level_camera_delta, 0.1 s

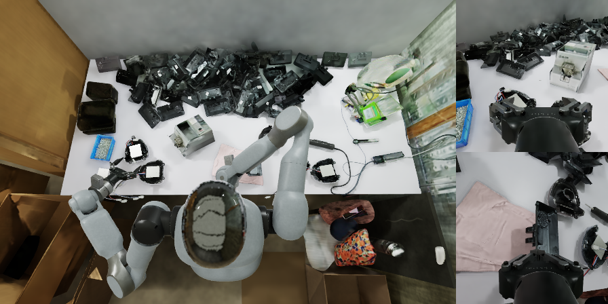R 104 1216 291, 39 86 33, 90 -43 5, 2. L -485 1128 308, 33 57 75, 92 1 -40, 102. Camera 1302, 0 95 30, 100 0 0

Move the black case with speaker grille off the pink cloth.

R500499500500500500498
